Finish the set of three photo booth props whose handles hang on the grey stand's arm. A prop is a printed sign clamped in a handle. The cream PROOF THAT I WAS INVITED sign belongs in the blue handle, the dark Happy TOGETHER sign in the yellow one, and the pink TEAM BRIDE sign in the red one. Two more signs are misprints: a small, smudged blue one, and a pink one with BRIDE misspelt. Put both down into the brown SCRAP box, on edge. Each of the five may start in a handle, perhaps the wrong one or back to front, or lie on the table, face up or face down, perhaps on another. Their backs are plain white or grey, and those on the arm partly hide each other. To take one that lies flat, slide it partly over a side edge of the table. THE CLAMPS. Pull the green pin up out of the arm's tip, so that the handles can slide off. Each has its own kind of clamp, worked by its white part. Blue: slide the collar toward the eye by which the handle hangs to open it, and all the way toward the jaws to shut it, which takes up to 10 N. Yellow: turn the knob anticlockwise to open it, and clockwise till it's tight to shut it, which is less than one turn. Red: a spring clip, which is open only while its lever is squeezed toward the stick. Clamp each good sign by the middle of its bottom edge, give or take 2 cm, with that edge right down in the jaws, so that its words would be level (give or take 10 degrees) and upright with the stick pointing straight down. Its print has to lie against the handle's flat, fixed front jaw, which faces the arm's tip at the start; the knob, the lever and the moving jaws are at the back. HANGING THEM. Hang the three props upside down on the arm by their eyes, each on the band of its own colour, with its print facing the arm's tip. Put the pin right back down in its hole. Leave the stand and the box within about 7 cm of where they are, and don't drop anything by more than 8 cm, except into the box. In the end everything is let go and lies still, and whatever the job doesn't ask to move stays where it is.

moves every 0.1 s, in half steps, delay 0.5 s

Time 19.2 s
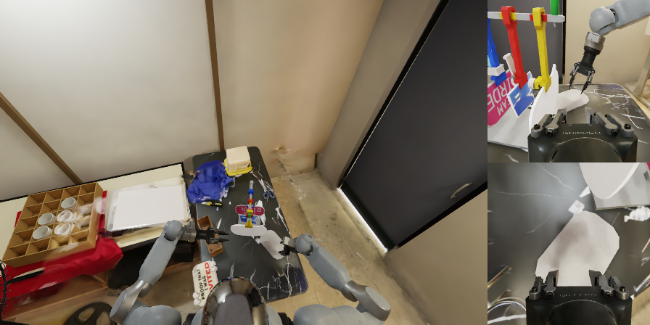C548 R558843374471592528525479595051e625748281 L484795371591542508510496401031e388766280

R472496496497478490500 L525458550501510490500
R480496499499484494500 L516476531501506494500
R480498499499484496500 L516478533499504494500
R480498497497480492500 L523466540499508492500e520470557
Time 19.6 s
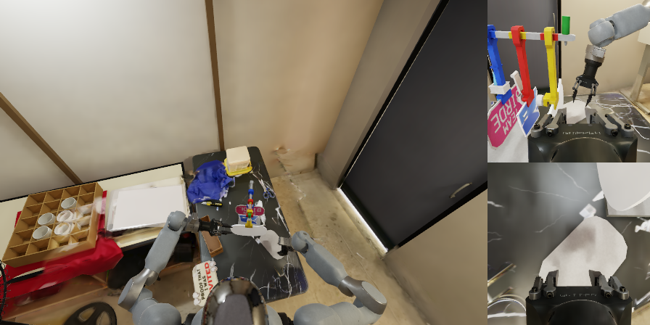C548 R555843373474594523512479597051e624748285 L489788378593537503505497400031e392765291

R472498496497476490500 L531452551502510488500e526460572
R480496501501484496500 L514478532501506496500
R478498497497480493500 L503498510
R475500492493470489500 L496504499
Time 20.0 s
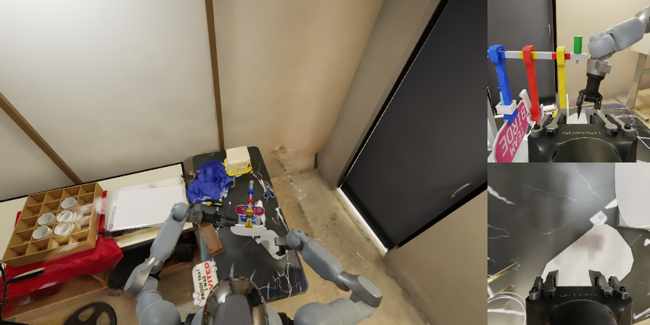C548 R552843372478596518498481598051e622748291 L493782386595532498499498400031e396761302

R460498494493464489500e467508544 Le482482501
R466500495493464489500e468506542 Le477478503
R465500493491464493500 L496504499
R469500493491462493500
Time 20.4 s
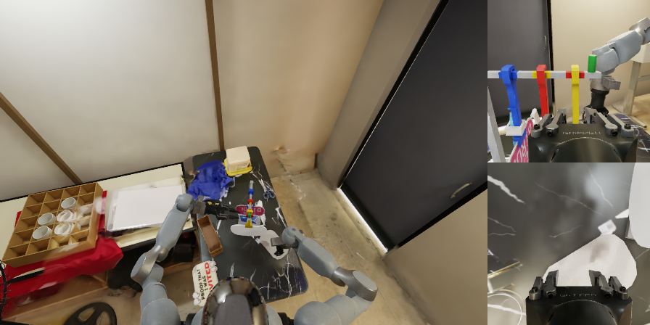C548 R549843371482597513484484597051e619748296 L498775393596526494494499400031e400756312

R473504494493466493500
R475506494493472495500 Le481478503
R482504497494482497500e483482536 Le477474505
R492504503498492498500e492478527 L496504501
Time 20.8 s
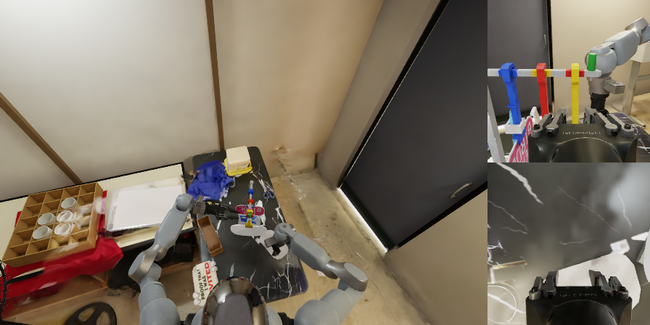C548 R544844369487599504459491591051e614749304 L497775393596527493494499400031e398754313

R499506504
R494510499500496500500
R494510499
R494510497e496488514 Le483480504
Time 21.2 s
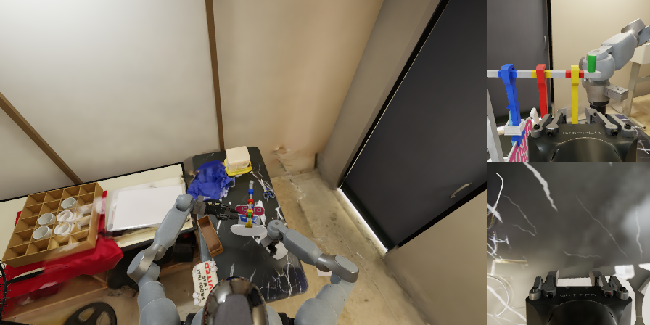C548 R539845367492600495441499580051e608749311 L498775393596526493494498400031e397752313

R496508499498496500500e498484516 Le481478503
R500502502
R496498501
R494498499
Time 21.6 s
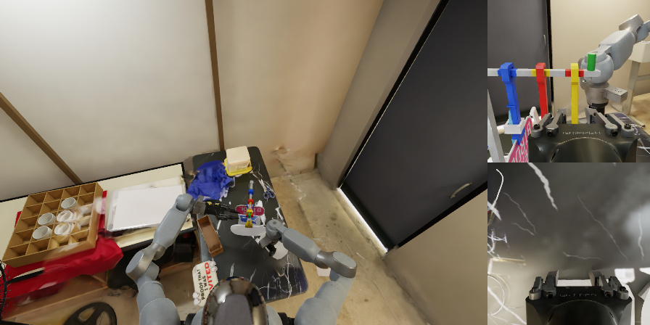C548 R538847368493600495438500579051e607747314 L498775393596527493493499400031e396751313

R494498499
R496498499
R496498499
hold
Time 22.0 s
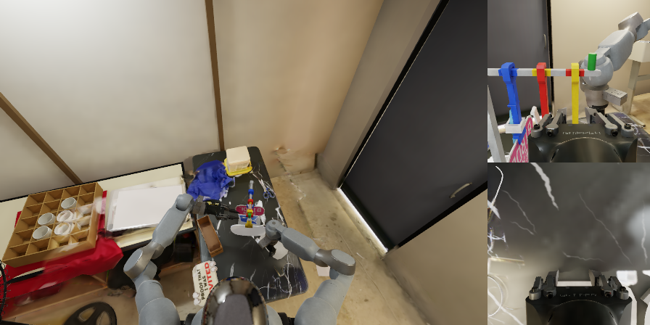C548 R539849367493600494437500578051e606745316 L497775393596527493494499400031e394749314

hold
hold
hold
hold
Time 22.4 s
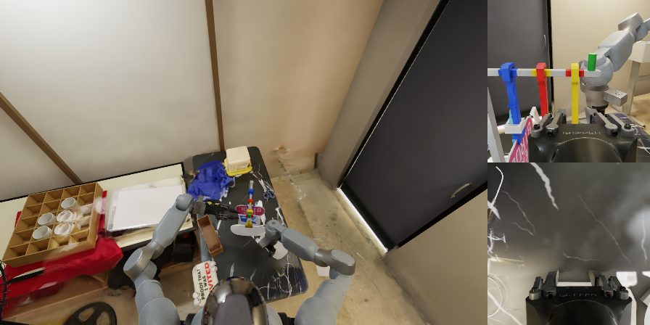C548 R538848367493600494437500578051e606745316 L498775393596527493493498400031e394748314

R500502500
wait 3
R502514500
R500518500
R502514498
R505508495
R507502493
R507502493
R527498512500496498500
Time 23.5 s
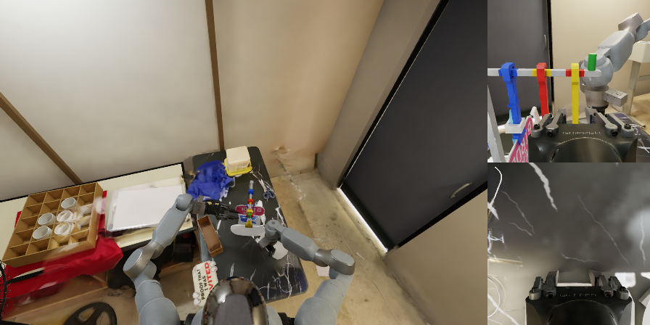C548 R537849368493600494437500577051e606745316 L497775393596527493494498400031e394748314

R546496531502490498500
R565496542502484498500
R567498540502478500500
R571504538500478498500
R572508536501478496500
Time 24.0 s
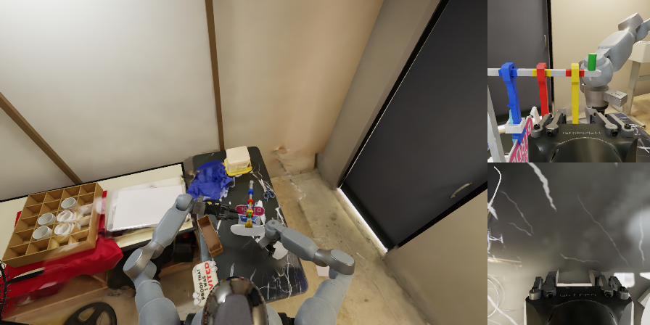C548 R538849368492600494436500577051e606745316 L497775393596527493494498400031e394748314

R547508523501488496500
R548512519501490496500
R552510520500484498500
R561506523501488496500
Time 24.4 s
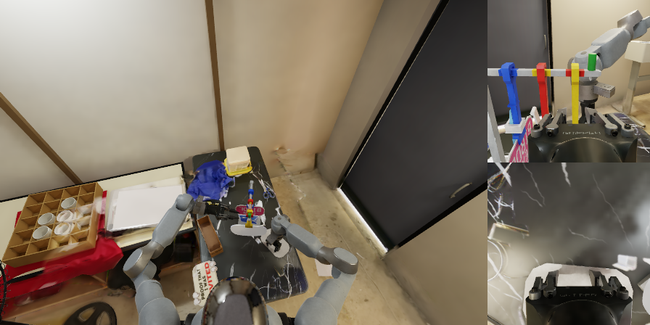C548 R548848375492600494425498566051e608742316 L497775393596527493494498400031e394748314

R549506511499496494500
R555508512499490494500e505484505
R556506518501494494500
R541506512501490496500e503486505
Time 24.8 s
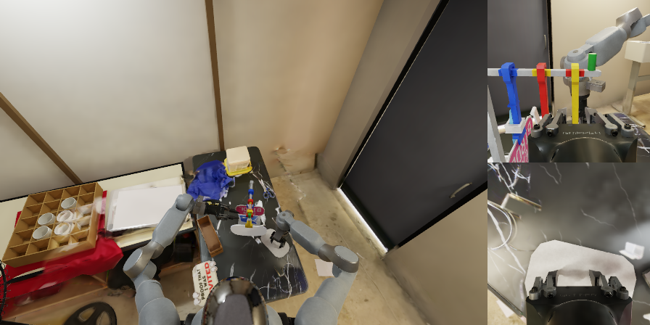C548 R554848380492599493417497556051e608740318 L497775393596527493494498400031e394748314

R541504512e505482507
R530508504500496498500
R524506503
R525506506501498496500
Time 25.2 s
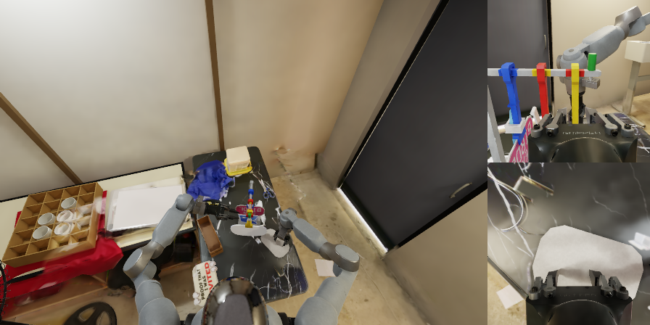C548 R560848382494600493414498551051e609738318 L497775393596527493494498400031e394748314

R529504506499496496500
R524502503
R518502501
R510504499
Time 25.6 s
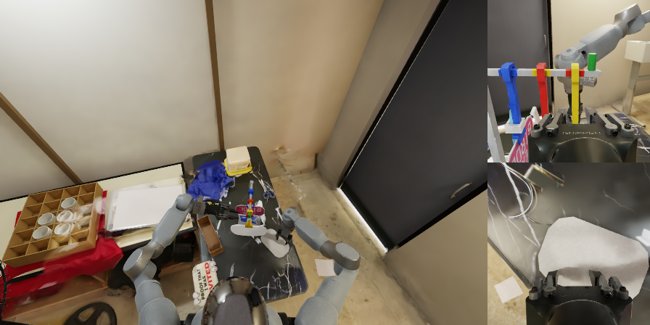C548 R563848384494600493411497546051e609736319 L497775393596527493494498400031e394748314

R508504499
R508504499
R508504499
R508504499
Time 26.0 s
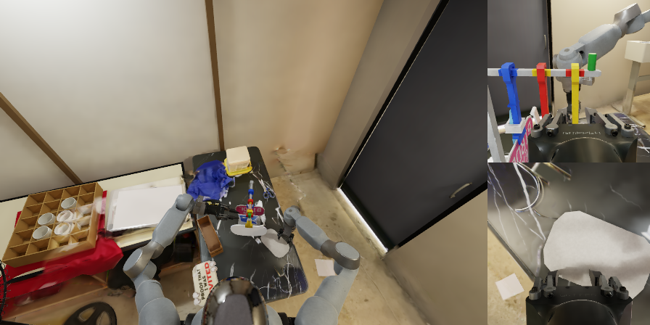C548 R566848386495600493410498544051e609736319 L497775393596527493494498400031e394748314

R508504499
R508504497
R508504499
R508504499
R508504499
R508504497
R496472483502504498483
R482440471502508498483
R455450475508518503488
R440476483511528506500
R439498477509532505500
R438502479509534505500
R448502482507534507500
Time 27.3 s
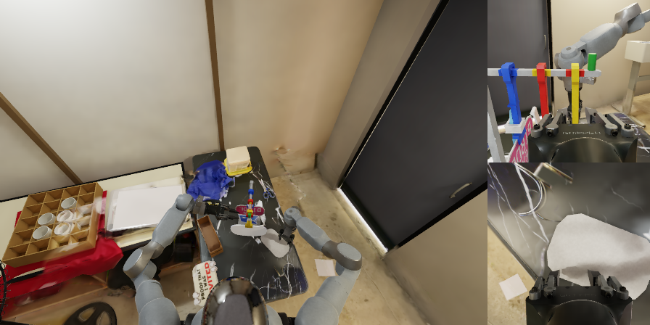C548 R567845383496600493411500547043e611735318 L497775393596527493494498400031e394748314

R458502484507532509500
R471500490507534511500
R475502488506534513500
R485502494506536513500
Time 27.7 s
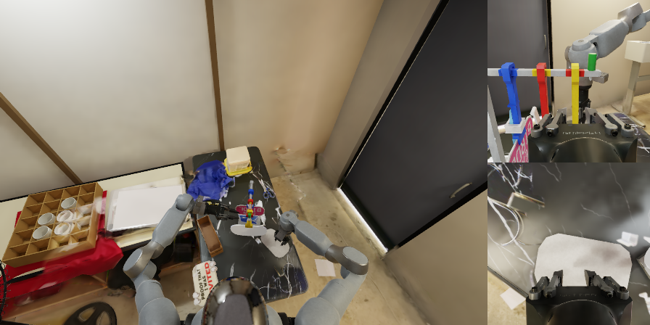C548 R556840380493600501424494564036e615735314 L497775393596527493494498400031e394748314

R487502492506534513500
R491502493506534513500
R491502491504534513500
R495502493504534513500
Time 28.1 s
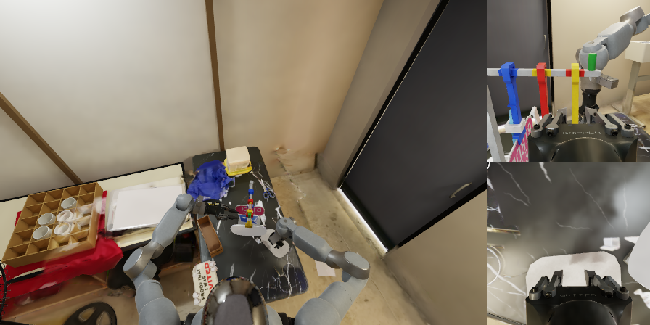C548 R548841378487599509443485581036e616738310 L497775393596527493494498400031e394748314

R497500495504534515500e510526455
R501502494504534515500e511528451
R499502494504536515500
R501502494504534515500
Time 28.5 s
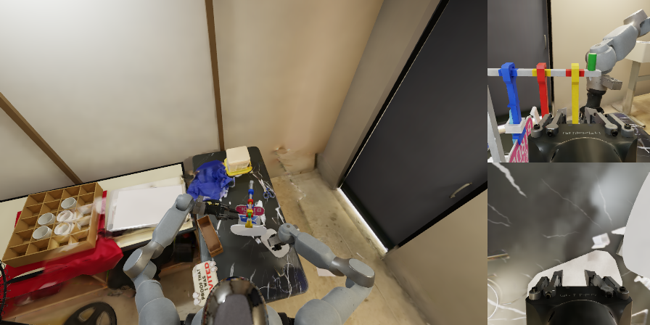C548 R545841377481597518467477591036e619741303 L497775393596527493494498400031e394748314

R501502496506534517500
R505504497506534515500
R505504493504534515500
R503502494504534515500
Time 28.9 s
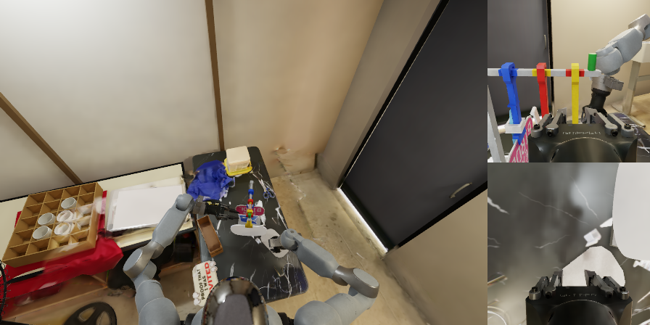C548 R544842376476594526493472596036e622745295 L497775393596527493494498400031e394748314

R505502495504534515500
R503504494504532515500
R501504494504532515500
R501504494504532515500
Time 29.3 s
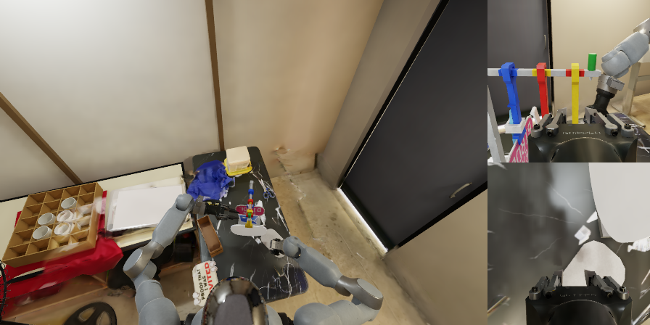C548 R544842376473589536521469593036e623749286 L497775393596527493494498400031e394748314

R505506495502530512500
R505508495502530512500
R503508494504528513500
R499510494503518508500
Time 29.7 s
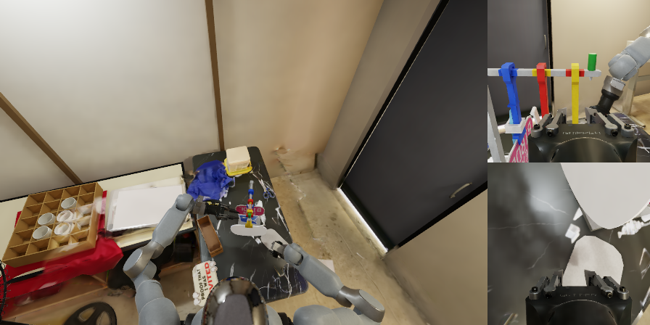C548 R544842376474585546546469583036e622754277 L497775393596527493494498400031e394748314

R499512496499508504500
R500510500e503494508
R504512501502504502500e507490511
R506510503
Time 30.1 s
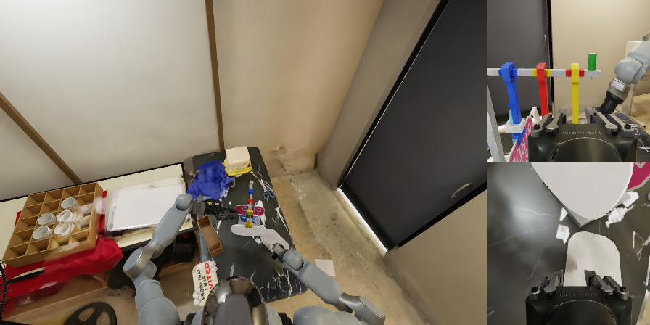C548 R545843376477581554566473570036e622756272 L497775393596527493494498400031e394748314

R504508499
R504502503
hold
hold
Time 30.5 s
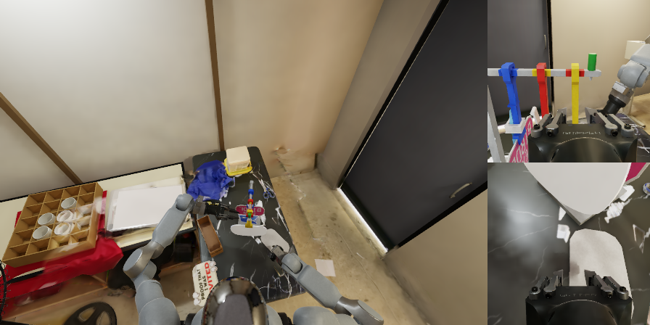C548 R544846375477580556572475565036e620758270 L497775393596527493494498400031e394748314

hold
hold
hold
R500504500
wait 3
R500512500
R500516500
R503518494
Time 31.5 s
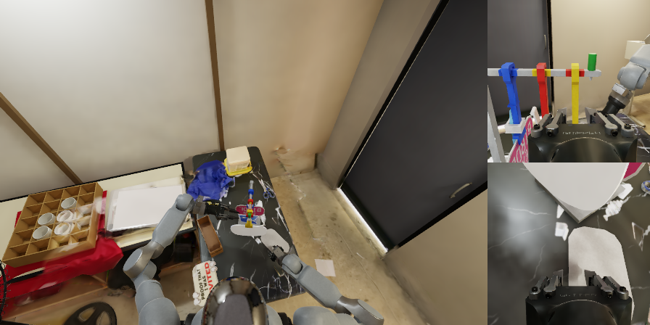C548 R545847375478579557572475564035e621758270 L497775393596527493494498400031e394748314

R505518491
R508516489
R508514487
R513514492
R521512497494498497500
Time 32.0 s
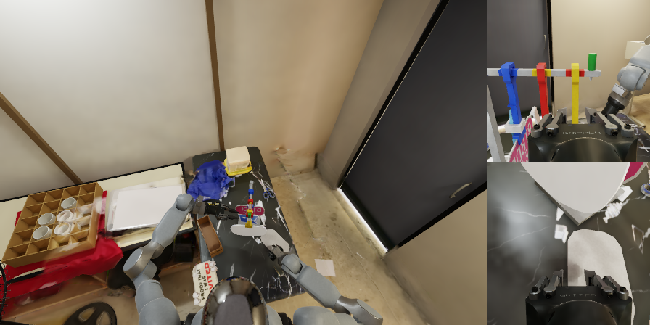C548 R544847376477578558572474564035e620758271 L497775393596527493494498400031e394748314

R526512500496496497500
R532512505496496497500
R530512504496496497500e516474518
R533512507499496496500e517472521
R534510505499496496500
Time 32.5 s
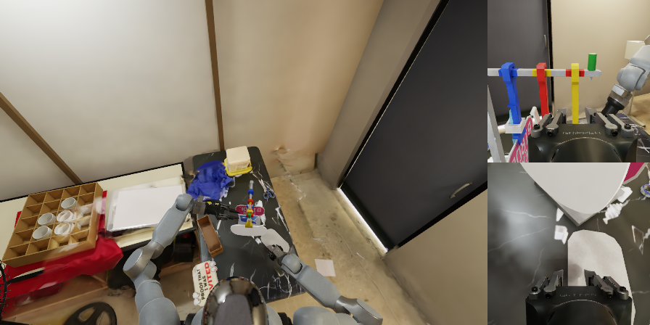C548 R544847377476578558572475565035e620758271 L497775393596527493494498400031e394748314

R532510505497496495500
R531510507
R531510507499498496500
R529508506498496498500
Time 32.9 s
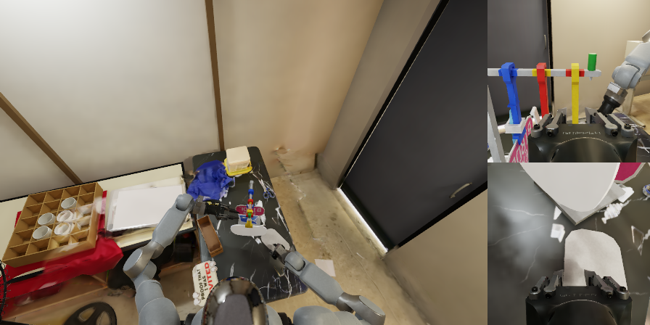C548 R547847378473578556570476568035e623755273 L497775393596527493494498400031e394748314

R529508506498496498500e510478514
R531508508499496496500e510480514
R529510508
R529510508498496498500
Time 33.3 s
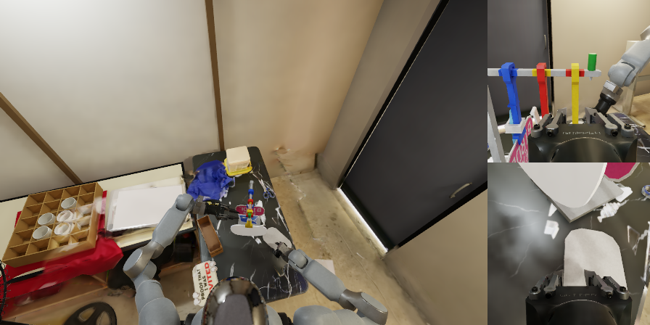C548 R550847380472579555567475570035e624752276 L497775393596527493494498400031e394748314

R529510506
R533508507499496496500
R529508506
R531508508498496498500
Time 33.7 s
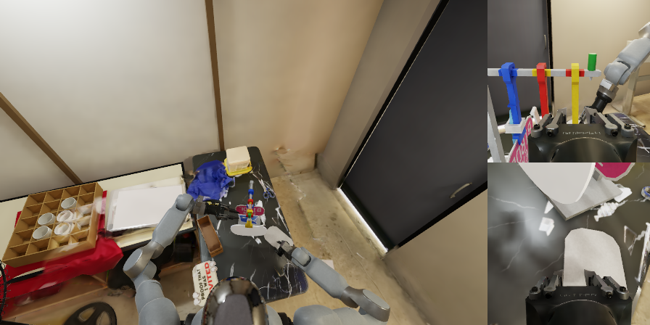C548 R553847382470579554564475572035e626749278 L497775393596527493494498400031e394748314

R529508506
R533508509499498496500
R527508506499496496500
R529508508498496498500
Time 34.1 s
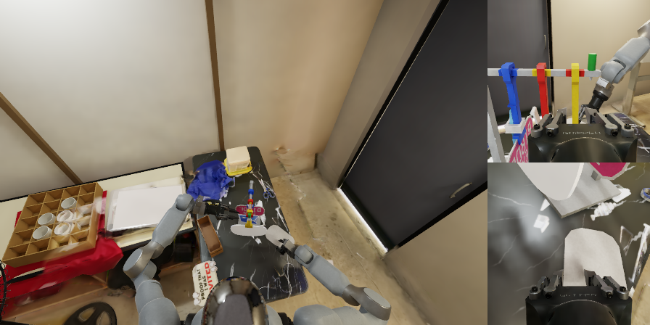C548 R556847385468579553561475575035e627747279 L497775393596527493494498400031e394748314

R529508508498496498500
R531508508
R529512506498498498500
R525512506498496498500
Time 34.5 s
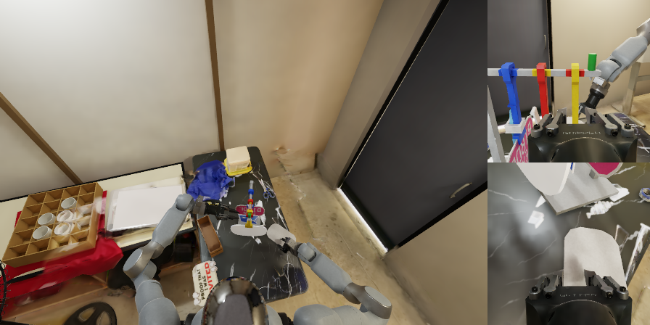C548 R559847387466579551559475577035e627746280 L497775393596527493494498400031e394748314

R527512506
R524512501498498498500
R522512501
R524512501497498495500
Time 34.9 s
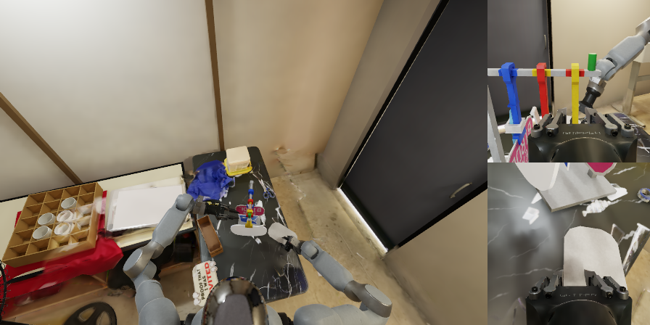C548 R562847389464579550556475579035e627745281 L497775393596527493494498400031e394748314

R522512501
R518512499
R515512494
R511512493
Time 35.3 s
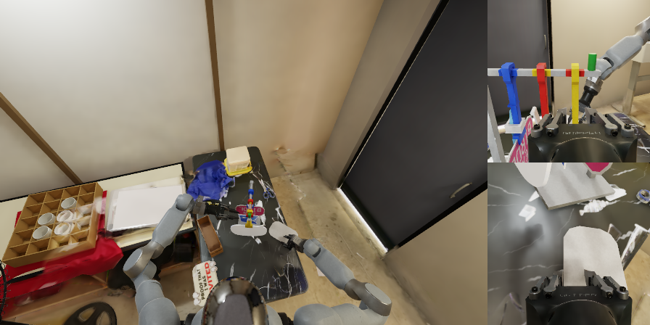C548 R565847391462578549554475581035e627745282 L497775393596527493494498400031e394748314

R511512493
R511510493
R511510493
R511510493
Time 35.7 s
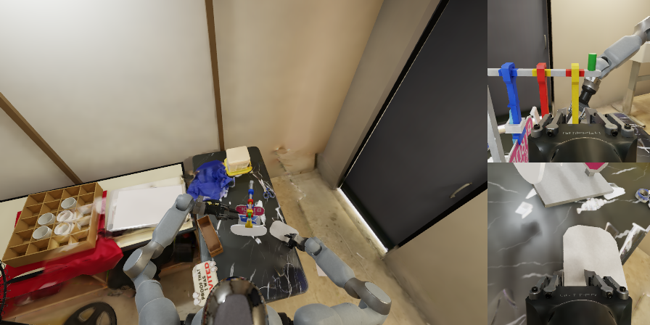C548 R567847392462579549552475581035e627745283 L497775393596527493494498400031e394748314

R511510493
R511510493
R511510493
R511510493
R511510493
R511510493
R501482492498500498517 L527500498502500498500
R493454493498498500517 L553500495
R480434499500498502512 L568498490503502496500
R475432521500496502500 L556504492
R469438534497494504500 L545510494
R471438546499494504500 L543512496
R471442546499494504500 L527508496500500500469
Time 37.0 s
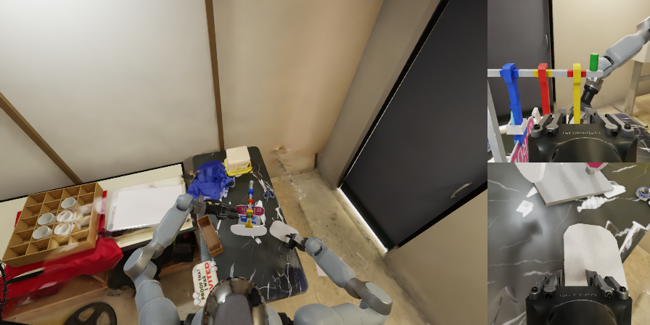C548 R567846391463580548552475582044e628744283 L500775394596526495494499400031e395749314

R473444547499494504500 L509504495500500500469
R473442547499494504500 L500502498500500502479
R486464530 L500502500500500502486
R482464526500496502500 L500502500500500500486
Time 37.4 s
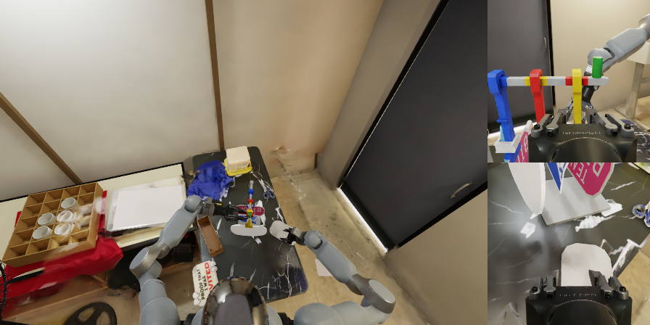C548 R561833394459580545550478584051e628741285 L511776393597525494494501400031e399751316

R472456526495492503500 L500502498500500500486e493490503
R466442538497490506500 Le493488505
R465444531497490508500
R460446525497488508500
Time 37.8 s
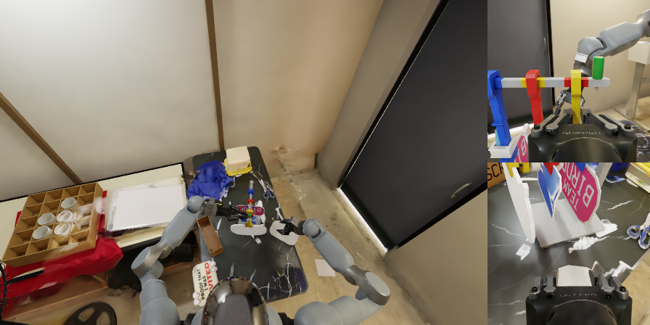C548 R556823402455579542546480587051e626740293 L513776392597525494494500400014e400751316

R458446522497486508500
R455448518497486510500e475500537
R454448514496484512500e473502536
R452446513496484512500
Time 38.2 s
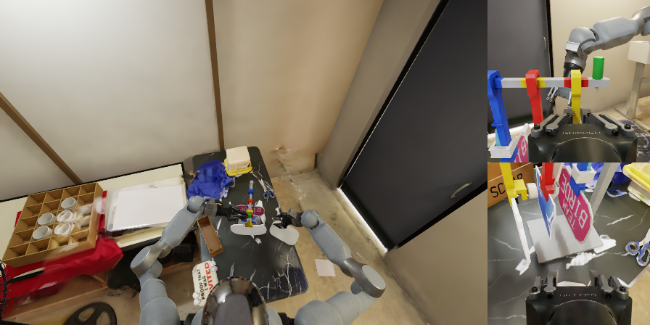C548 R550814407450578537541484590051e623739299 L513777392597525494494501400014e399750316

R452446513496484512500 L501500496
R449448507496482514500 L499500490
R451454503494484511500 L500500488
R469468504497490508500 L499500490
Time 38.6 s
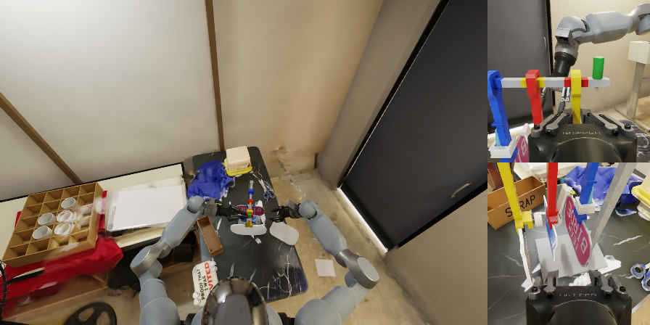C548 R540804410441576528532490594051e619738307 L513776392597525494494501400014e399750316

R475472505499492506500 L501500492
R476476501497492506500 L499500494
R473474502497492508500 L499500494
R480480501497492506500 L499500496
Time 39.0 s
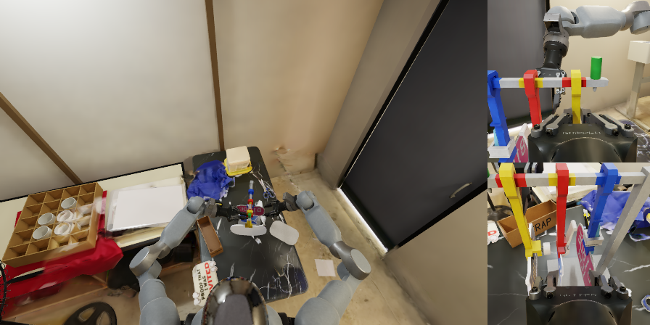C548 R530793411432571517520495598051e613737314 L513776391597525494494501400014e398750316

R486486502497494504500 L501500496
R486486502 L501500496
R488490500500498502500
R490490501499496504500 L498500498
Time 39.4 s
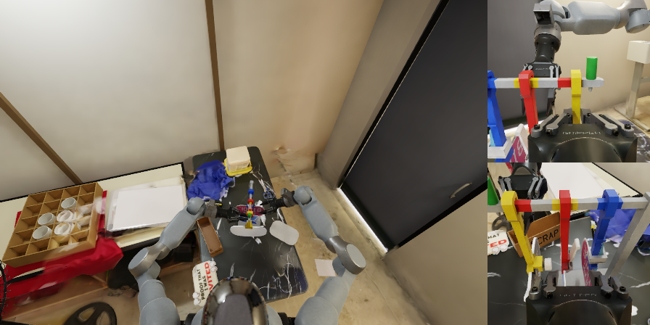C548 R524788411428568511513498599051e609736319 L513776390597525494494501400014e397750315

R490490501e499482510 Le494492501
R492490501498498502500e501480510 L498500498e494492501
R496492499
R496494501
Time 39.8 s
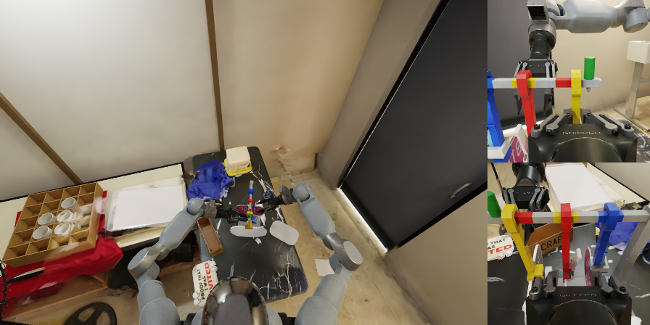C548 R521785411426567507509499600051e607735322 L513776389597525494494501400014e397750315

hold
hold
hold
hold
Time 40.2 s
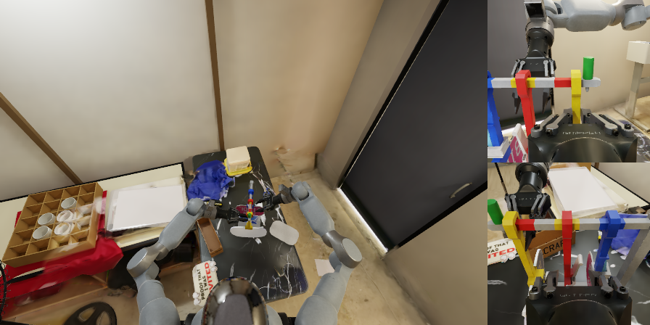C548 R519783411425565505507500600051e606733323 L513776388597525494494500400014e396750315

L500500500500500500516
L500500500500500500516
L500500500500500500514
L500498502500500500505
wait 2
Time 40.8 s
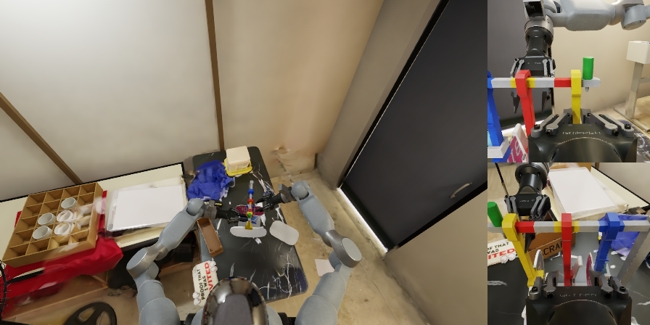C548 R519783411425565505507500600051e606732324 L513777388597525494494500400015e396750314

hold
hold
hold
L471490502
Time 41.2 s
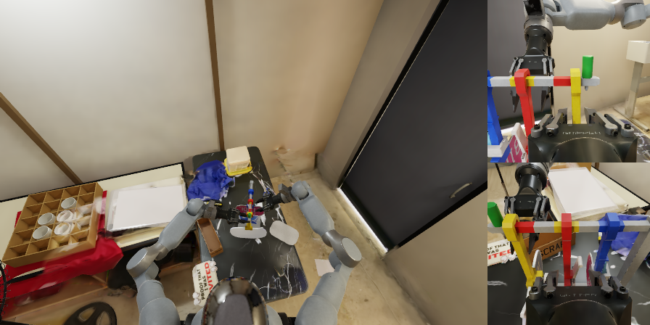C548 R519783411425565505507501600051e606732324 L513777388596526494494500400029e395749314

L443482502
L436482507
L445502518501500504500
L445522529501500508500
L462518525499498506500
L474532527499498508500
L477550533500500512500
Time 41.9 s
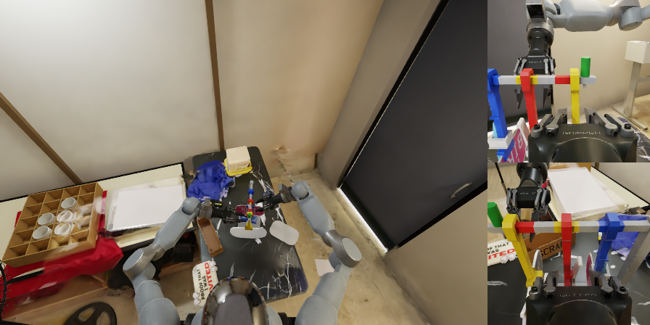C548 R519783411425565505507501600051e606732324 L506775389596526494494500400029e393748313

L478550537500500514500
L478550539500498514500
L476550539500498512500
L477550535500500512500
